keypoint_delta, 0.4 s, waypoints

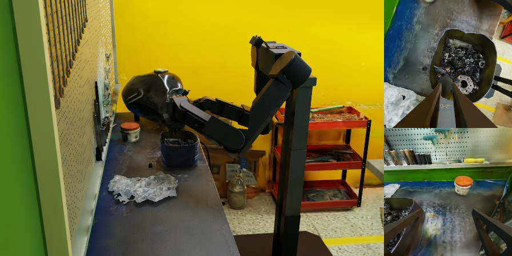R -85 664 2007, -93 35 -12, -12 3 99, 99. L -86 662 1760, -18 90 39, 90 -1 43, 21. Camera 824, 0 34 94, 100 0 0

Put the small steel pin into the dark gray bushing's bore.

R500500500 L466494558537518442539517474
